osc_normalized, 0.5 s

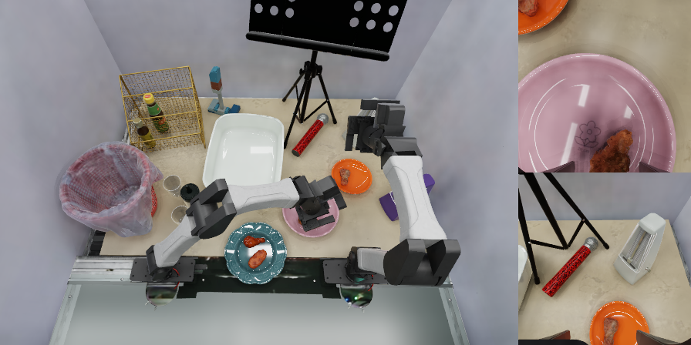R 341 -308 230, 75 1 -67, 0 -100 -1, 74. L 172 -154 28, 10 -34 -93, -96 -28 0, 73. Camera -169 -5 954, 49 1 -87, 1 -100 0

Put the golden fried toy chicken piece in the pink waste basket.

[0.000, 0.000, 0.000, 0.000, 0.000, 0.000, -1.00, 0.006, 0.001, 0.007, 0.000, -0.003, -0.007, -0.98]
